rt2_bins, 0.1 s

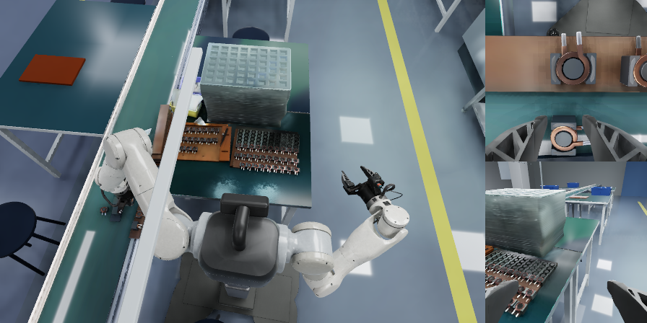R 355 -410 259, 90 35 -26, 36 -93 -1, 82. L 236 522 24, 0 0 -100, -100 0 0, 34. Camera -195 -9 1243, 49 3 -87, 9 -100 2

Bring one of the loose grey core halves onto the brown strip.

0 128 128 128 128 128 128 0 128 128 128 128 128 128 226
